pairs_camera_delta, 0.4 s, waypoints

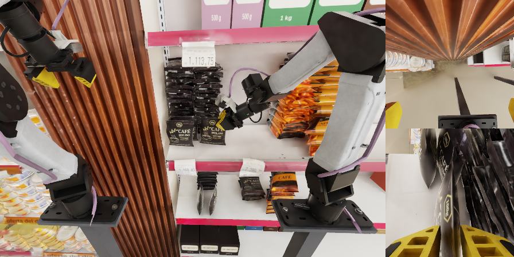R 106 -21 666, -75 39 53, 17 -66 73, 18. L -344 -128 473, 5 55 83, 100 -1 -6, 94. Camera 801, -4 -86 -50

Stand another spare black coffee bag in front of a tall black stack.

R: position x=-8 y=-4 z=-6 rotation rx=+0.1 ry=-2.7 rz=+0.4 grip=-18
